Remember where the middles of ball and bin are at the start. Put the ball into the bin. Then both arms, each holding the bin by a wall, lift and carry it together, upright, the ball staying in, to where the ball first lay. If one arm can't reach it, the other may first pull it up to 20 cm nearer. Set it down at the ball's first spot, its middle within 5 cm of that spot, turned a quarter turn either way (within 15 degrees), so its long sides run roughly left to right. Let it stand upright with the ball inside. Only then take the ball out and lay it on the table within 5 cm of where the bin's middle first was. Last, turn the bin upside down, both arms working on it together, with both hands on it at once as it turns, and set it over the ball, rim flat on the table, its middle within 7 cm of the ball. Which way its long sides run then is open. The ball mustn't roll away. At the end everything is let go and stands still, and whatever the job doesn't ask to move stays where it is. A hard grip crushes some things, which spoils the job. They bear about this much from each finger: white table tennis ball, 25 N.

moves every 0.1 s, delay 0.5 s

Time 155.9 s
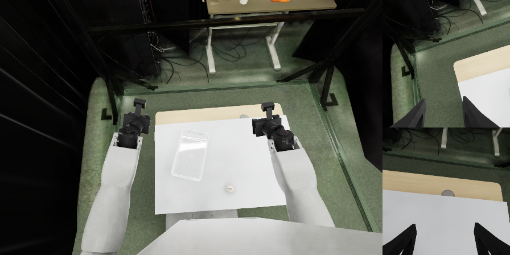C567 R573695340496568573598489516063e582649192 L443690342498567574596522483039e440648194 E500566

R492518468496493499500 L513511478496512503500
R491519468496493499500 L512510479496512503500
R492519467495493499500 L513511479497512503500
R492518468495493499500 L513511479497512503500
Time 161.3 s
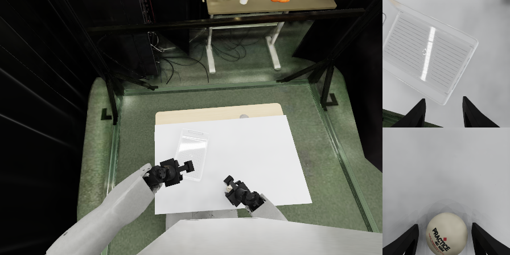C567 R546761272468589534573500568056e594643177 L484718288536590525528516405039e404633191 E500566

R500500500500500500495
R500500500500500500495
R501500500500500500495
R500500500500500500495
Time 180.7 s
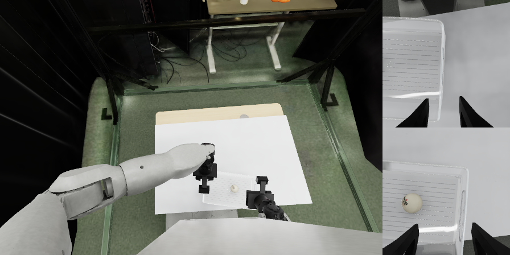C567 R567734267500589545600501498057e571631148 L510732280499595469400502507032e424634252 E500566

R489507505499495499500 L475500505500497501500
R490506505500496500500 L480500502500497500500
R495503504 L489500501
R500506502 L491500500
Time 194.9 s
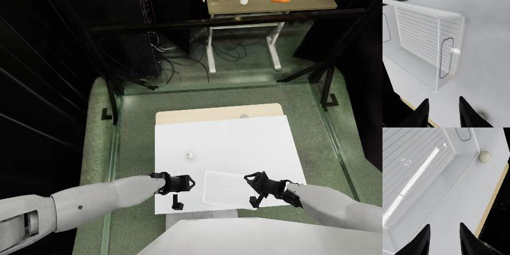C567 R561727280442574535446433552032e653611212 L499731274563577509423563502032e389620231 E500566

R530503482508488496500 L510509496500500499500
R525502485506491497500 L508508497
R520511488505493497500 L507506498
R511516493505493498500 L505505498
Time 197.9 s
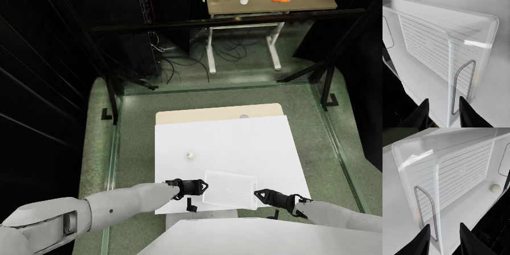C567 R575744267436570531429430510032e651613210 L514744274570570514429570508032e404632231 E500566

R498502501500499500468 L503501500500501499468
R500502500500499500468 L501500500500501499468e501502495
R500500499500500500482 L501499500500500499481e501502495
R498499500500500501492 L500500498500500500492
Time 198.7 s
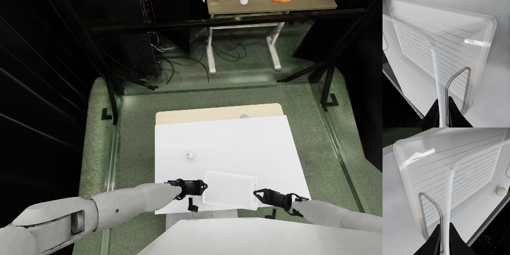C567 R574748267437571530427432509009e648616211 L516748274570570514429570509009e408634231 E500566

R498499500
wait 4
R498485500500500505492 L500486500498501496492
R497471500500500510492 L501472500496501492492
R494460502497502516492 L502461499491499487492
R496460505493503517492 L502458503488497485492
R499468507490505515491 L502464506486494487491
R497474508489507514491 L500471506484493489491
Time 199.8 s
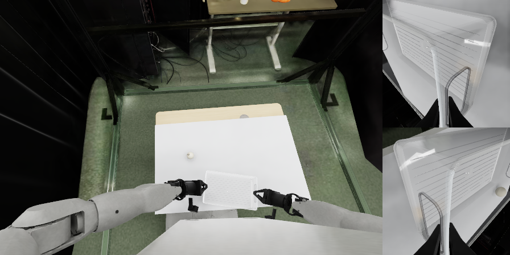C567 R573748267436571530428431510009e649615210 L515747273570570513429569508009e406633230 E500566

R495480507487508513491 L498478505483492490491
R494482508486507512491 L497479507483491491491
R494484508486506511491 L496482507483491492491
R493486508486506511490 L495485505482492493490
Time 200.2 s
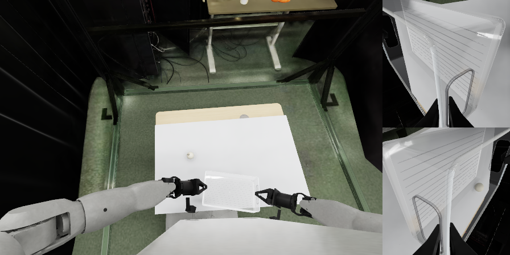C567 R572735266424560526443420518010e653610210 L514736272579561506439579497010e401630229 E500566

R492489509485506511490 L494488507482492493490
R491490512485506510490 L493490509482491493490
R489492514484506509490 L491492510482491494490
R488493515484506509490 L490494509482492495490
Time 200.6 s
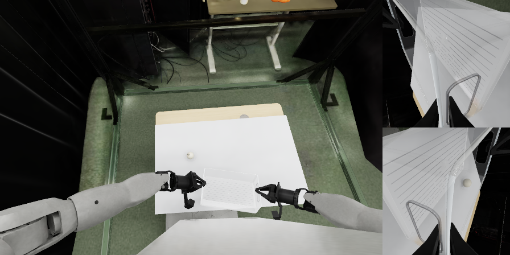C567 R569727268418552523459417539010e654608211 L513727275585552502450582472011e398628229 E500566

R488494518484506509490 L489496509482493496490
R488495520485506508490 L489497509482493496490
R488495523485507507490 L489496510482493496490
R488496524484507507490 L489497511481493496490
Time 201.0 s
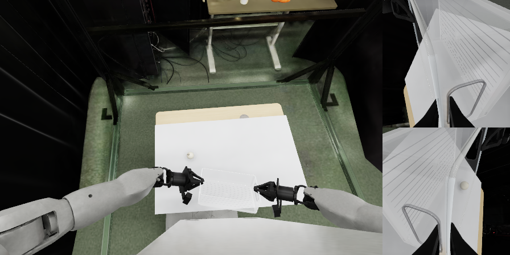C567 R566724269413546519473425560011e654609212 L510723277590544499462576447011e396627228 E500566

R487497523483507506490e493507519 L488497513482493496490
R487498522484506505490e493506520 L489497515482493496490
R489496525484505504490 L489497515482493497490
R489498522483505504490 L490496514482493497490
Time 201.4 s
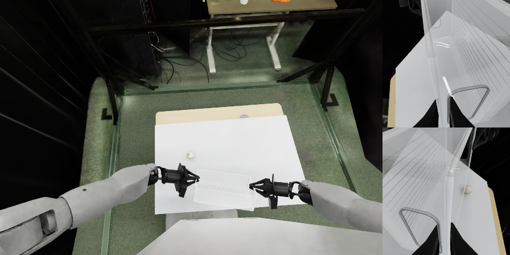C567 R561722272410541513485440579011e651613214 L505722280592539497472561426011e396626228 E500566

R488499521483506504490 L489497515482492498490
R487500521483506503490 L488498515482492498490
R487500519483506503490 L487499515482493499490
R487499519482505503490 L488499515482493499490
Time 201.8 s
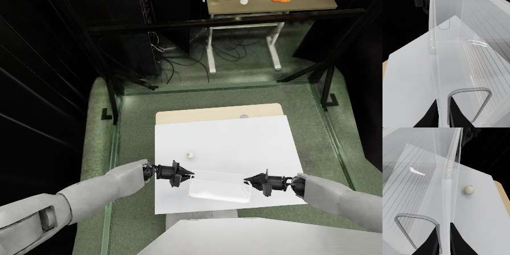C567 R555721278408537511495461592011e648615220 L500721284594534497483539410011e396625230 E500566

R488500519482506502490 L488498517482492499490e502502499
R487500520482506501490e489510507 L488498518482492500490e502502498
R487500519482507501490 L488499518482491500490
R486501516481507502490 L489500515481491500490
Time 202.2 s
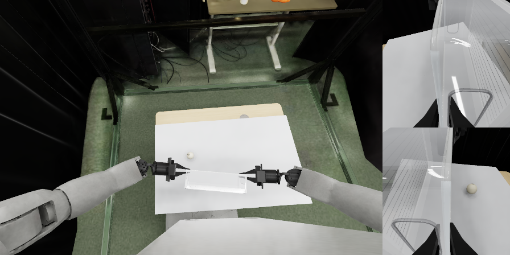C567 R550721284407536509504486599010e645618225 L495721288595530498493515401011e395625233 E500566

R487501516481507501490 L488501514481492500490
R486500518481507501490 L488500517482492500490
R487499522482508500490 L487500518482492501490
R487499522482507501490 L488500518482492502490
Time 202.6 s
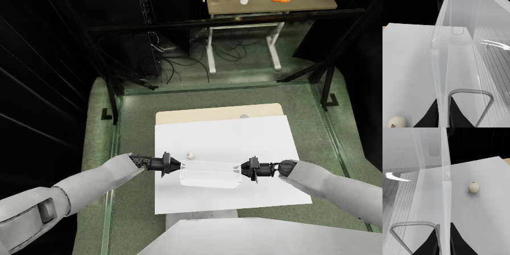C567 R544720290407536507512511599010e641621228 L489720294596529499502489401011e395624234 E500566

R487500518482507501490 L488500519482492502490
R485500518482507501490 L487501520482491502490
R485501516482507501490 L486502520482491502490
R486502515482507501490 L487503519483491502490
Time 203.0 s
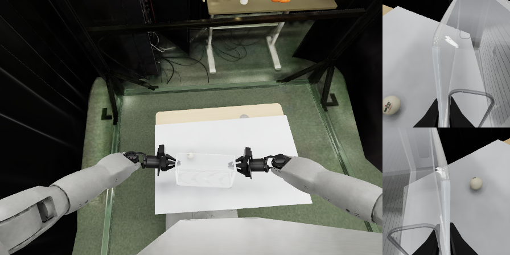C567 R539721295408538507522537590011e637624231 L484721297596529501513462408011e395624234 E500566

R487503515482508501490 L489503518483491503490e504503500
R489503515482508500490e483511503 L490505517482491503490
R489504513483508501490e483512501 L491507514483490503490
R490507509483508501490 L493509511483490503490
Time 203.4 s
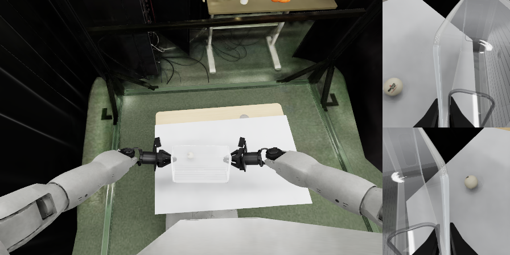C567 R534723302409541507532558575011e632627234 L479722303595532503523440423011e395624235 E500566

R488507506482509502490 L492512509483491504490
R489506508482509502491 L493512510483490504490
R490506507484509502491 L494513509484490504490
R491506506486508503491 L496512507486491504490
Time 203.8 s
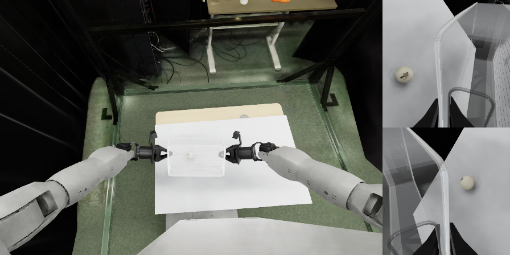C567 R529724309411546508542573554010e626631236 L474723310593536507533425443011e396624236 E500566

R494504505491506503491 L498508505490494502490
R495503503493505503491 L499508501492495502490
R497503502494504502491 L501507500493496501490
R497503502494504502491 L500508500493496502490
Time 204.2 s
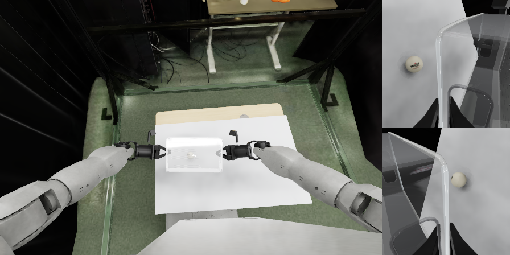C567 R527730311415551507551581529010e620635236 L471727313590543509543416468011e398625237 E500566

R498503503495504502491 L501507500494496501490
R497502504495504503491 L500507501494496501490
R497501503495504503491 L500506500495496501490
R497499503498503503491 L501503500497497500490
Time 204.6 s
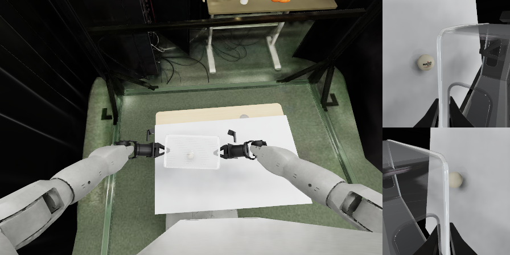C567 R525734312416554507554583512010e615637236 L469731315586549511550415484011e400626237 E500566

R498496504500502503491
R499495504501501504491
R499494505501501504491
R499494505501501503491
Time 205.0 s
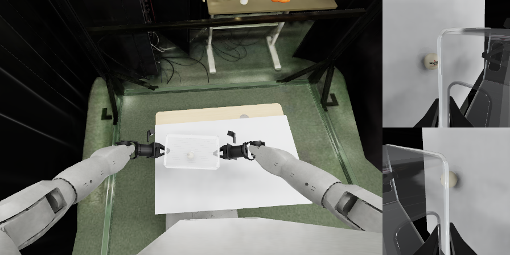C567 R525737312417555507556583505010e613638236 L469734315585552511553416492011e401627237 E500566

R499493505501501503491
R500494504
R499496502
R499497501
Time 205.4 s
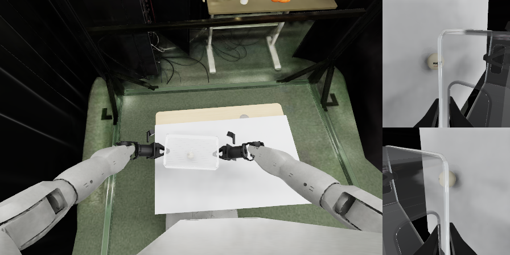C567 R525738312417556507556583503010e612639236 L469735315584553512554416494010e401628237 E500566

R499498501
hold
hold
L500501499
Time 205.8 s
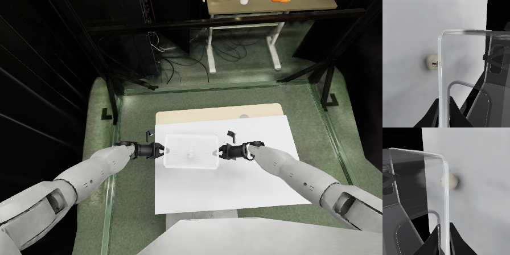C567 R524737313416554508555584503010e612639236 L469735315584552513553415495010e401628237 E500566

hold
hold
hold
R500511500 L499513499499500502491
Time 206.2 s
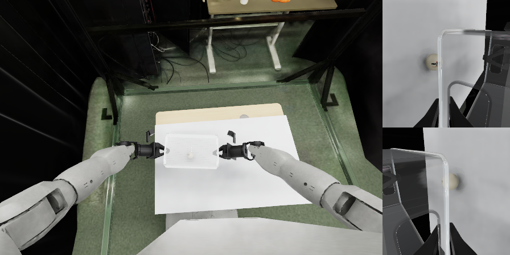C567 R524736313416554508554584503010e612639236 L469735316585552513553415495010e402628237 E500566

R500522500499501499491 L499524500499500504491
R498534500499501497491 L501533502500499505491
R499537500499501496491 L500535501500499507491
R497533501499501496491 L501531501499499506491
R499527502500501496491 L501524502499500505491
R500522503501501497491 L502519503500500504491
R500518502500500497491 L501515503501500503491
R500516502500500497491 L501512503500500503491
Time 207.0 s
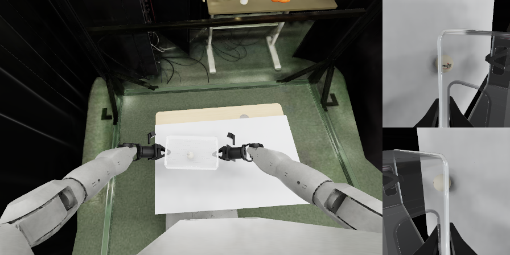C567 R525744313416553509553585501010e607640238 L469743315583555513556417497010e407631239 E500566

R500514501500500497491 L501510502
R500510501 L500507502
R500510500 L502506502
R501510500 L500506502
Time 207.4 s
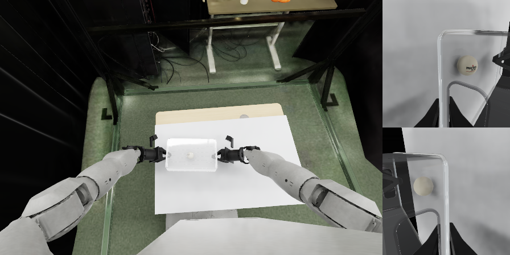C567 R525753313417555509555584499010e598642242 L469753315579560513561421499010e415635241 E500566

R500511500 L502507501501501502491
R500511500 L501507501
R500508501500500497491 L499505502
R500505501500500497491 L501502501
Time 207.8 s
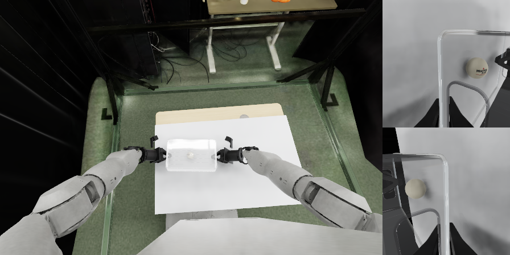C567 R524757314417555509555583498010e594643244 L469757315578562513562422500010e419636243 E500566

R501504500
R502504500
R502504500 L499500502
R501504500 L499500502
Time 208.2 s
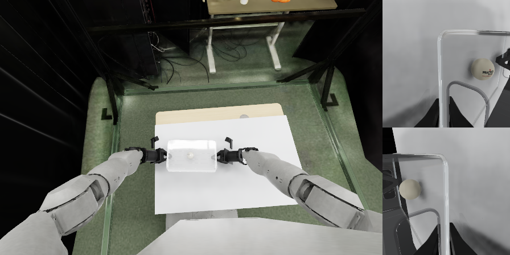C567 R525759313417555509555583498010e591643245 L469759315577563513563423500010e422637244 E500566

R501503500
R502503500
R502502499
R501502499
R502502499
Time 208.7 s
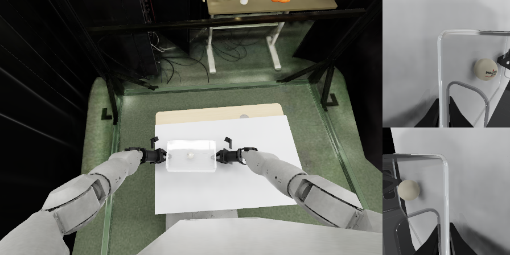C567 R524759314418556509556583498010e590643245 L468760315576563513564423500010e423637244 E500566

R502502499
R502502499
R501502499
hold
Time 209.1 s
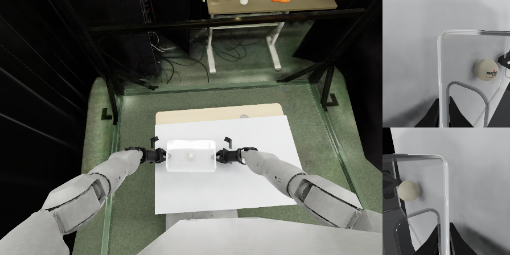C567 R524760314418556510556583498010e590643245 L468760315576564513564423500010e423637244 E500566

R501500499500500499514 L500499499500500500514
R501499499500500500507 L499498500500500500508
R502498498500500501506 L498498500500499499506
R502498497 L493499502
R507499496 L490499502
R511499495 L487499502
R514499494 L484499501
R517499494 L481499500
R519495494 L477496500
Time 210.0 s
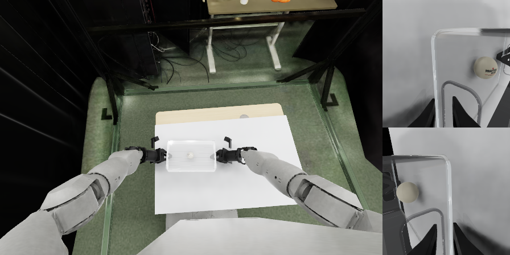C567 R524760314419557510557582499017e591643245 L468759315576563512564423498018e422637244 E500566

R522492492 L474494500
R525483491499499500513 L470483499500499501513
R527476489499499500513 L471473498499499501513
R525465490499500500528 L472463497499498501529
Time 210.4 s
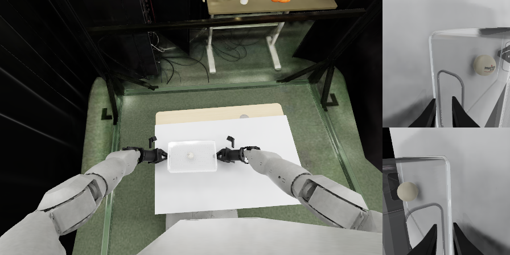C567 R528759315419557511557582500017e594643245 L465758314577562512563422498017e420636244 E500566

R523460490499500499522 L472458499500498501522
R516465489499499500512 L479462499500498501513
R510474489 L485470498e472484482
R508489491 L492485499e487494488
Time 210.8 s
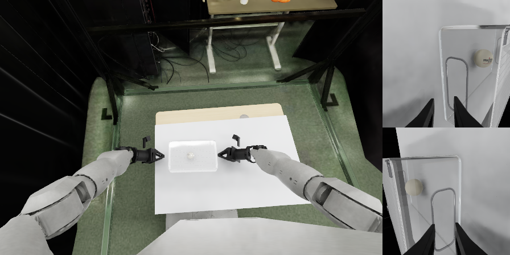C567 R535752315418556511556583500025e603640242 L458753313577563511563423497024e412632241 E500566

R499497490 L498498496
R497501493 L501504496
R497502493 L500503497
R497502493 L498502500
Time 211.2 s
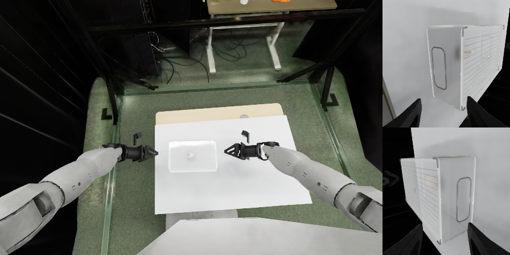C567 R543738315418556512557582500049e620635235 L450738313577563512564423498049e395624234 E500566

R498502493 L497502501
R498502494 L498501501
R499501497
hold
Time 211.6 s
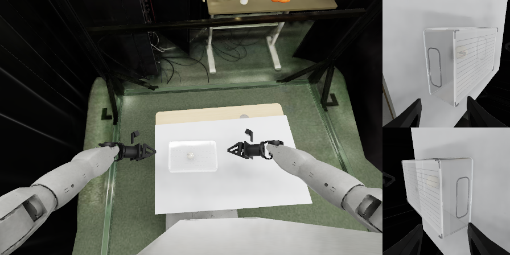C567 R545735316419557513558582500049e623634233 L449735313577563513563423498049e393623232 E500566

hold
hold
hold
hold
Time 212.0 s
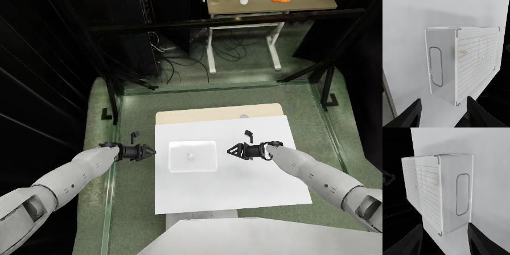C567 R545736314419557512557582499049e623634233 L449736313576563513564423498049e393623232 E500566

hold
hold
hold
hold
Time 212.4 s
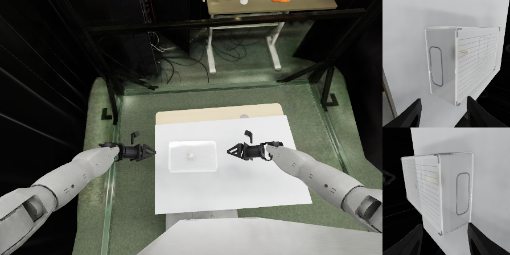C567 R545736314419557512557582499049e623634233 L449736313576563513564423499049e393623232 E500566

hold
hold
hold
hold
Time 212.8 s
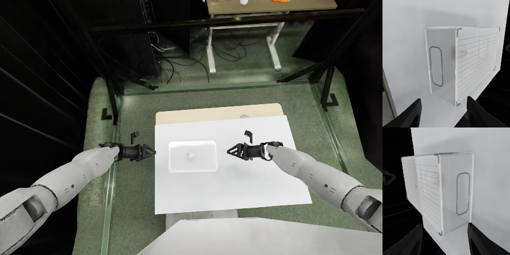C567 R545736314419557512557582499049e623634233 L449736313576563513564423499049e393623232 E500566

done
